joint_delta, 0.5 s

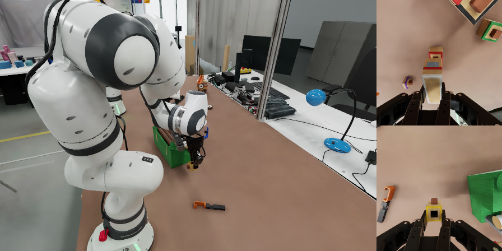R joints 63 -16 -36 -163 -18 148 -135, 310 -347 103, 0 0 -100, 3 100 0, 32. L joints -27 16 -14 -126 8 111 0, 317 281 94, -34 36 -87, -72 -69 0, 32. Camera 53 -936 716, 30 79 -53, 93 -36 0

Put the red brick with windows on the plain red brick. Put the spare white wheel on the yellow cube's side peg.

R500500500500500500500469 L501497500496495501503468
